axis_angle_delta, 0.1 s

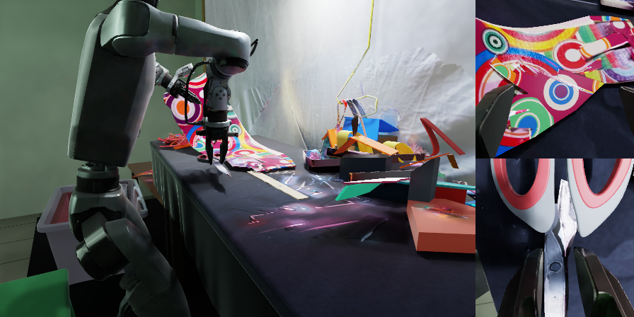R 205 18 47, 0 14 -99, 100 -5 0, 23. L 221 296 188, 78 -25 -57, -27 -96 5, 82. Camera -11 -749 220, 33 92 -21, 94 -34 0

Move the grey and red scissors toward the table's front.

right position: 0.0 -0.2 0.0; rotation: -0.02 -0.53 0.85 0.9; gripper: 0.0
left position: 0.0 0.0 0.0
